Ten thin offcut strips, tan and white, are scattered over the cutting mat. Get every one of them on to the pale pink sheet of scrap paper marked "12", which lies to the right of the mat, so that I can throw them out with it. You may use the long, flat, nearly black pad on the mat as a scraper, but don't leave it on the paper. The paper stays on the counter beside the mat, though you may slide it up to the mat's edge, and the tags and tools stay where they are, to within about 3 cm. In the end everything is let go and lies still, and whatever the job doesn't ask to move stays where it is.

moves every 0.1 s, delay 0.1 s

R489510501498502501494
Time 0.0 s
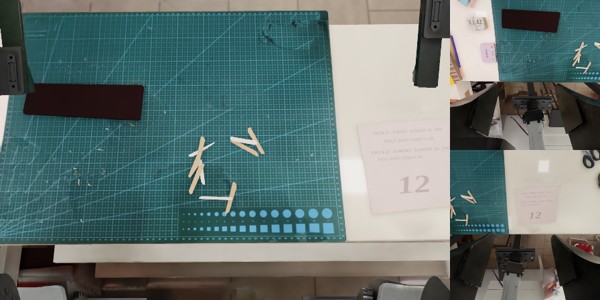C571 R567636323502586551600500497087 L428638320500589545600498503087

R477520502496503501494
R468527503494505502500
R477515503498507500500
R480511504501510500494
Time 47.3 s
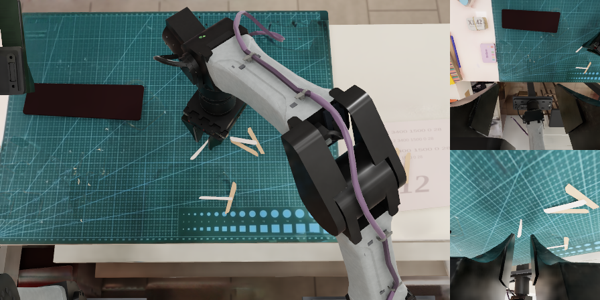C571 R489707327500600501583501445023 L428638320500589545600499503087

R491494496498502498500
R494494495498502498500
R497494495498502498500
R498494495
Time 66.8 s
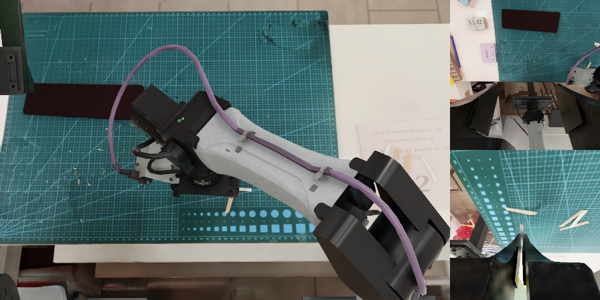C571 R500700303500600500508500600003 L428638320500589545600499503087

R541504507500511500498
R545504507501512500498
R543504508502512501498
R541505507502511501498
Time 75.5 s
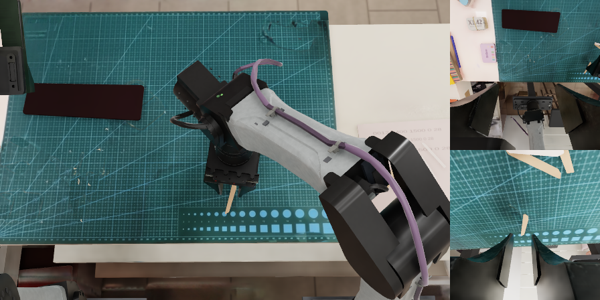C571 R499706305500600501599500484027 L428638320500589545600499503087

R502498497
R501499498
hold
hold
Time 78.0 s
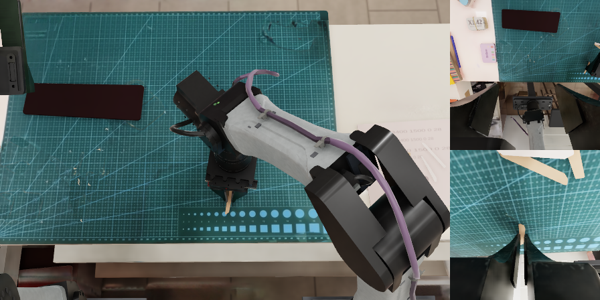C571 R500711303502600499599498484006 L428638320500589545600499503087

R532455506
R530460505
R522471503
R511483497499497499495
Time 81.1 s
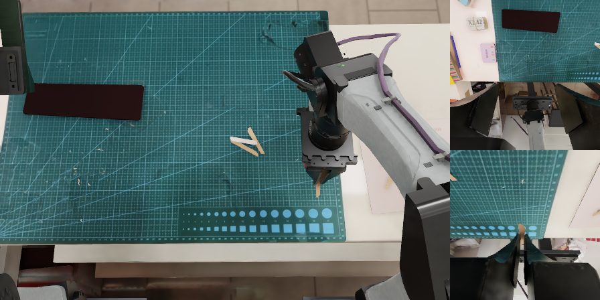C571 R537700308501600498600499499006 L428638320500589545600499503087

R542509502502485500495
R542509503502485500495
R543509503502484500495
R542509503502485500495
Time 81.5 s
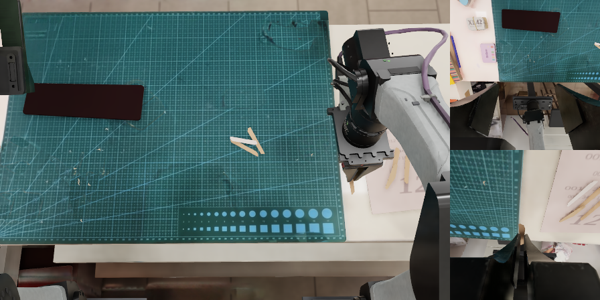C571 R553701310500600499600500510006 L428638320500589545600499503087

R542509503502484500495
R542510503501484500495
R541511504501485500495
R540512505500485500495
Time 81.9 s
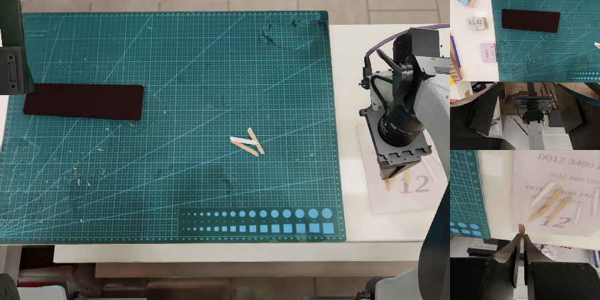C571 R566702310500600500598500520006 L428638320500589545600499503087

R536512507500486500495
R532511509501487500495
R527509510502488500495
R522509510501490500495
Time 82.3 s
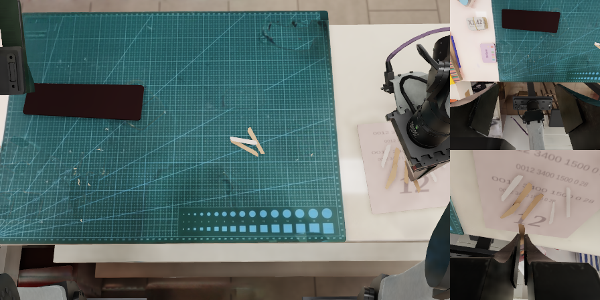C571 R577703311499600500596501529006 L428638320500589545600499503087

R514509509501493500495
R509512508501495500495
R507515506501497500495
R507517506
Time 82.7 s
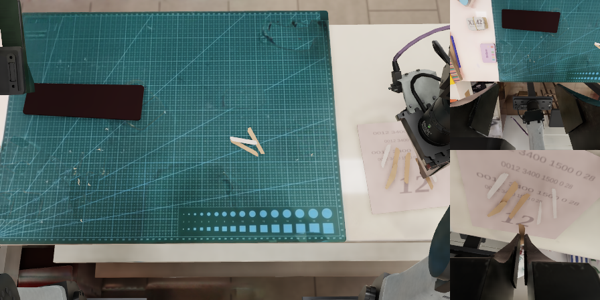C571 R580703312500600501594500534006 L428638320500589545600499503087

R507519505
R506520504
R505520503
R504519501
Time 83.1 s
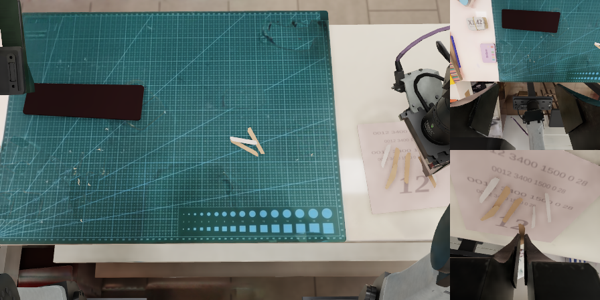C571 R582705313500600502594499534006 L428638320500589545600499503087

R502517500499499500515
R500516499499499501515
R499515498498499501512
R499515497
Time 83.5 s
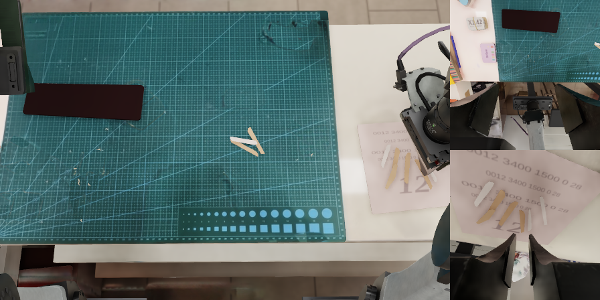C571 R583706314500600503594499535020 L428638320500589545600499503087

R499515496
R499513497
R499507499
R500503501
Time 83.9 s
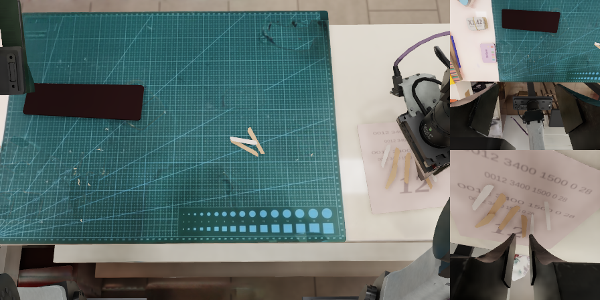C571 R583709313499600500594500535020 L428638320500589545600499503087

hold
hold
hold
hold
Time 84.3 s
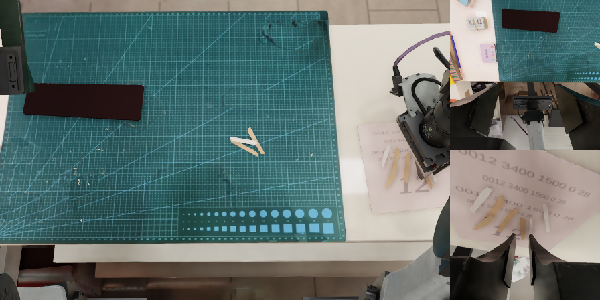C571 R583709313500600501594500535020 L428638320500589545600499503087

R497487499
R495475500
R480475504500497500505
R467477508500494500505
R456482510501493500500
R453484509501494500506
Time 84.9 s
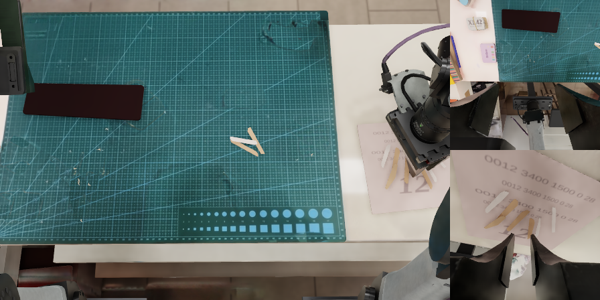C571 R575707315499600500591501542024 L428638320500589545600499503087

R455485509501495500506
R455486508501496500500
R455486508501496500506
R455486509501496500506
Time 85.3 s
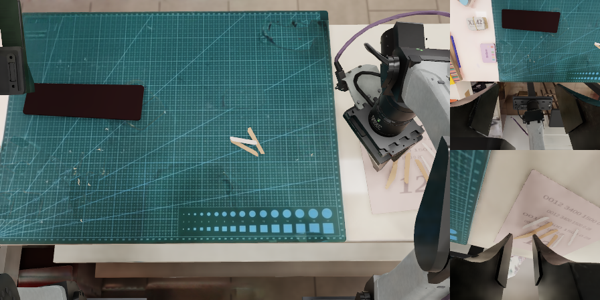C571 R561707318500600500586501552032 L428638320500589545600499503087

R455487511501496500500
R455489511500496500506
R455493509499496500506
R456495507498496500500
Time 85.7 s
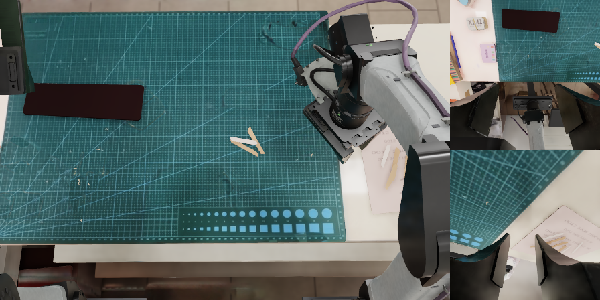C571 R546706322499600503580499559041 L428638320500589545600499503087

R456494506498495499506
R455493508498495499505
R455493508498495499500
R456494507498495499506
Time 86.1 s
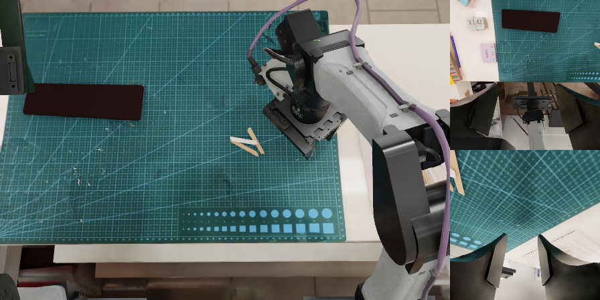C571 R532706325499600502574499567046 L428638320500589545600499503087

R457494505498495499506
R460494504498495499500
R471493501498497499500
R476494500497498498505
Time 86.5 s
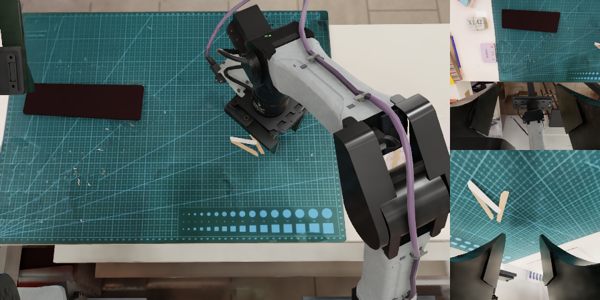C571 R518707328498600503568499573052 L428638320500589545600499503087

R480494499497499498505
R479494500497499498500
R481494498498499498500
R485493498498499498500
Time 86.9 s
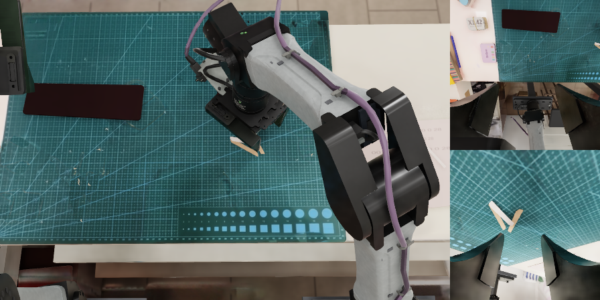C571 R512707330498600502566499575056 L428638320500589545600499503087

R488493497
R489494498498500498500
R489494497498500498500
R489494497498499498500
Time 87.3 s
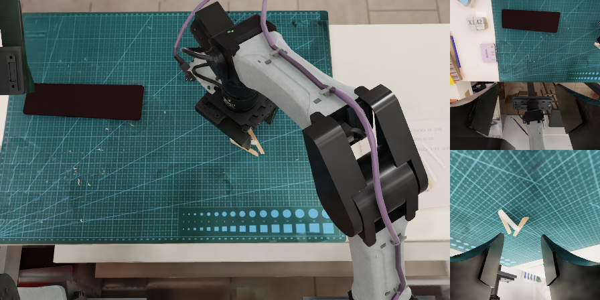C571 R509707330498600502564499577056 L428638320500589545600499503087

R489494497
R493494496
R496494496
R497494495498501498500
